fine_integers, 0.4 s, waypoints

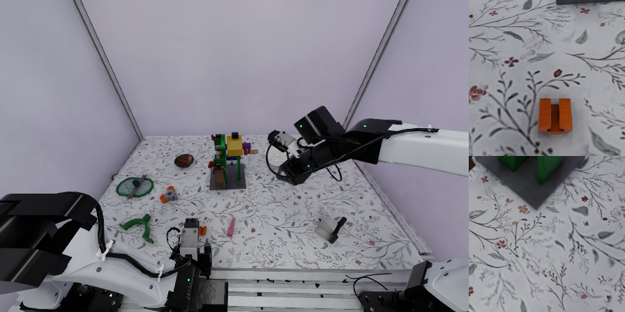R 297 -137 196, 41 39 -83, 71 -70 2, 48. L 147 132 40, 87 4 -50, 3 -100 -3, 56. Camera -74 2 598, 74 3 -67, 2 -100 -2
29685,-13681,19617,-25942,-11010,-8141,4805,14739,13157,4037,-26884,-184,-15536,5604

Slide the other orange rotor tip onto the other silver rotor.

29684,-13681,19617,-25920,-11004,-8152,4902,18016,12729,1515,-26938,-180,-15585,5656
